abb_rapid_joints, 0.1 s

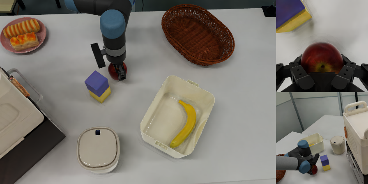R joints -190 -65 109 -134 -90 -302, 577 36 35, 0 1 -100, -92 -38 0, 72. Camera 1063 111 862, -43 1 -90, -2 100 2
MoveAbsJ [-189.9,-64.6,109.0,-134.4,-89.8,-302.5], vmax, fine, tool0;
g_MoveTo 72.0;

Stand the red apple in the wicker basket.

MoveAbsJ [-189.9,-64.9,108.8,-133.8,-89.8,-302.5], vmax, fine, tool0;
g_MoveTo 32.2;
